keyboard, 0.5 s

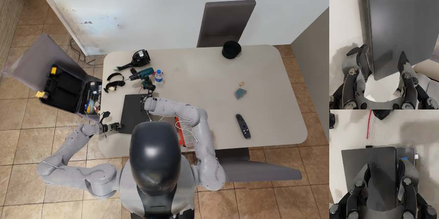R -152 1172 493, -30 78 55, 90 42 -10, 49. L -338 1205 279, 73 62 28, 66 -75 -5, 49. Camera 1241, -1 95 32, 100 1 0

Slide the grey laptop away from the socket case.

R> a6 q3 x1 L> d9 r1 s12 k1 q3 x2
